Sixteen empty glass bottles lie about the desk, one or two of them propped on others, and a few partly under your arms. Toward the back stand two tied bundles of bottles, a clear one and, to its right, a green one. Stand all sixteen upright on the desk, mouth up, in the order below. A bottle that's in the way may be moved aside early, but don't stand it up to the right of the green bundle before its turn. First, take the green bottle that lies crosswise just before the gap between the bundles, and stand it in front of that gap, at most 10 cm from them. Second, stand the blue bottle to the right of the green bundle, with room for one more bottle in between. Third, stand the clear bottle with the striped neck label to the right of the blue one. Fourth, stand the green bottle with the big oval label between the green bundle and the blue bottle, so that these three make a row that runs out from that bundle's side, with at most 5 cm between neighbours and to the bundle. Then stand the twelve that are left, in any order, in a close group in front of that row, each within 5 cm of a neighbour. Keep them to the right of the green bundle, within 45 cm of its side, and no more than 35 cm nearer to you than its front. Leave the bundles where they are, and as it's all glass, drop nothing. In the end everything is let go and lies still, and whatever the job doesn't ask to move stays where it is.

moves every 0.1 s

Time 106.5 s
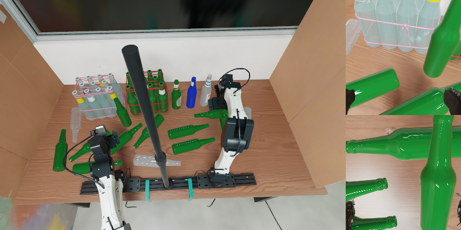C557 R569708391501597522599497510092 L409700349472537589595500530090

R528501490485497501500
R523502493488498500500
R515501497493498500500
R513500497494498500500
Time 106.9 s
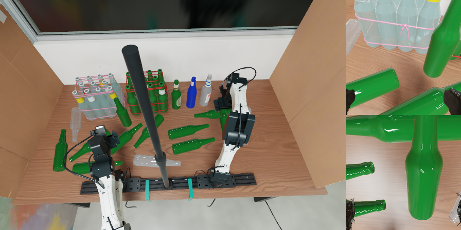C557 R576708388500600509599499512092 L409700349472537589595500530090

R513500495494499500500
R514500495494499500500
R512501495494499499500
R511501496495499499500
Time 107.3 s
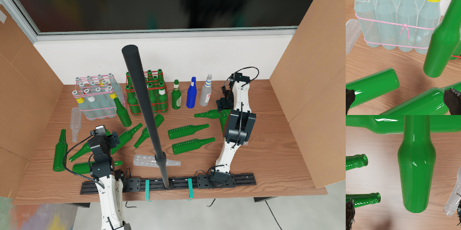C557 R579708387500600503599499512092 L409700349472537589595500530090

R510501497495500500500
R511501496495500500500
R510501496495500500500
R507501497496500500500
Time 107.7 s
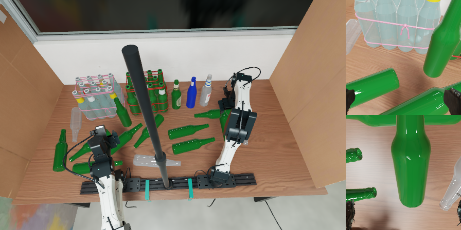C557 R582708385501600498599500512092 L409700349472537589595500530090

R505501499
R503501500
R502500500
R502500500
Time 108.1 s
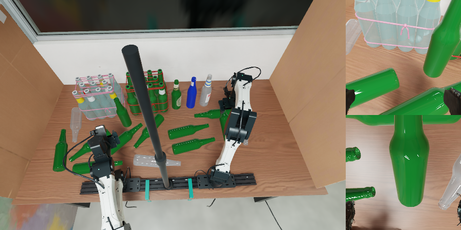C557 R582708386501600497599500512092 L409700349472537589595500530090

R502500499
R502501499
hold
hold
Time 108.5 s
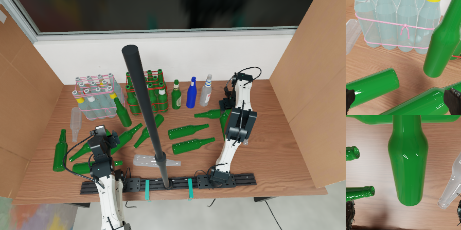C557 R583708385501600497599500512092 L409700349472537589595500530090

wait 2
R500513496501499500500
R501527492503498500500
R500539487
R499536485502497501500
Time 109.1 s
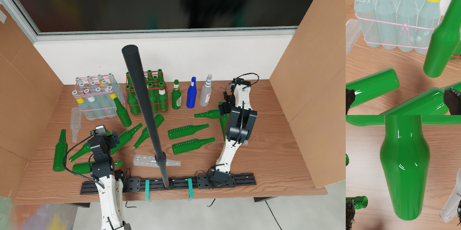C557 R584719385501600498599499513092 L409700349472537589595500530090

R498533489502498501500
R496531490
R495526491499499501500
R495524491
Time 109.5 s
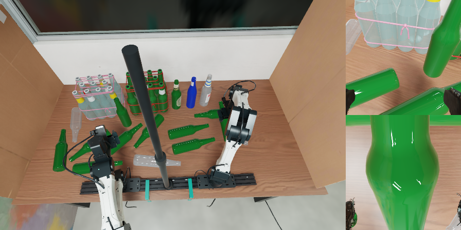C557 R585729384501600500599499515092 L409700349472537589595500530090

R495523491498499502500
R495523490497499502500
R495522490496500502500
R495521491496500503500
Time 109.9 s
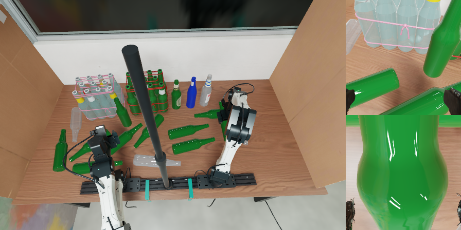C557 R585734384501600499599499515092 L409700349472537589595500530090

R495518491497500502500
R496514494
R496510497500500501500
R497509500501500501500
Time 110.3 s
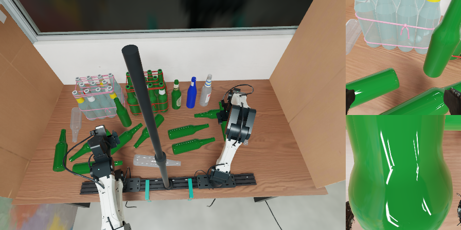C557 R585736385502600500599498516092 L409700349472537589595500530090

R497508499501500501500
R496508496
R495508494
R495508494
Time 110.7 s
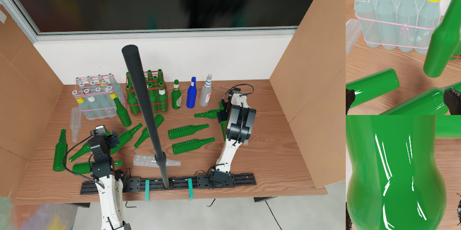C557 R585736386502600502599498515092 L409700349472537589595500530090

R495508493
R495508493
R495506494
R496503497
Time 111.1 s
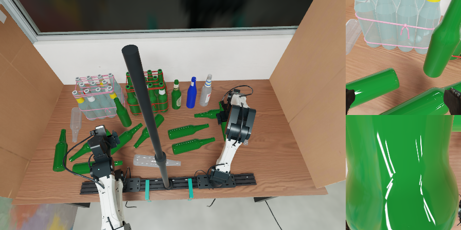C557 R585737385501600501599499515092 L409700349472537589595500530090

R497501499
hold
hold
hold
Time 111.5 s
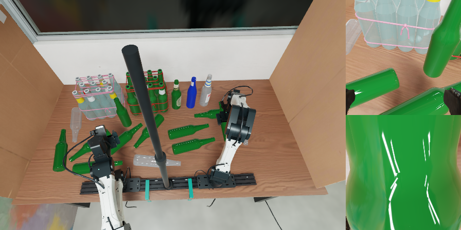C557 R584738384500600500599499515092 L409700349472537589595500530090

hold
R500500501500500500460
R500500500500500500460
R500500500500500500460
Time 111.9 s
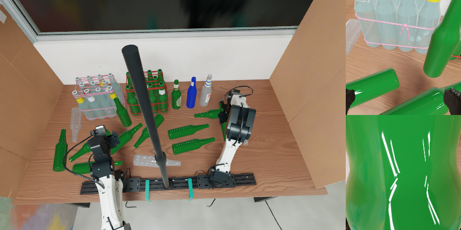C557 R584738384500600500599499515066 L409700349472537589595500530090

R500500500500500500460
R500500500500500500460
R500500500500500500460
R501493503502500499490
R502486505503500499490
R503479507505500498490
R504472511507500498490
